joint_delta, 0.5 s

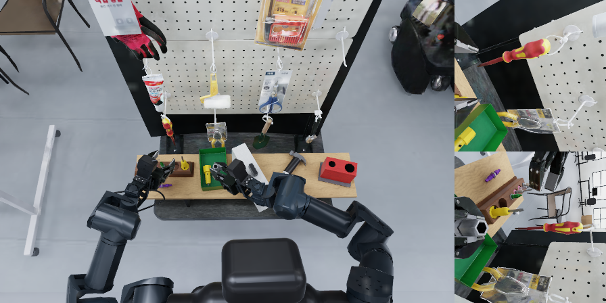R joints -39 -29 62 -113 -56 34 -21, 466 104 275, 60 70 -38, 76 -65 1, 20. L joints 6 42 9 -133 36 57 -10, 493 282 312, 83 -33 -45, -43 -89 -15, 58. Camera 15 48 1322, 44 1 -90, -1 -100 -2

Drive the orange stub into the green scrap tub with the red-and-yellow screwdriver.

R500500500500500500500480 L543344506492464371603501
